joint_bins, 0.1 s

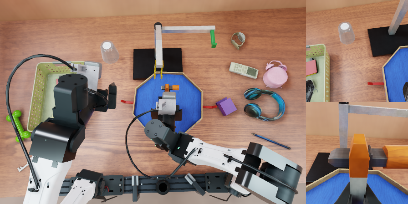R joints 62 91 37 30 64 19, 301 -16 175, 98 -8 -18, -7 -100 7, 12. L joints -15 57 68 -50 -6 -2, 288 196 307, 77 -8 -64, -15 -99 -5, 93. Camera 33 31 895, 32 0 -95, -2 -100 -1

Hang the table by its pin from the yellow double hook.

131 125 129 123 129 130 0 137 129 128 126 136 136 254
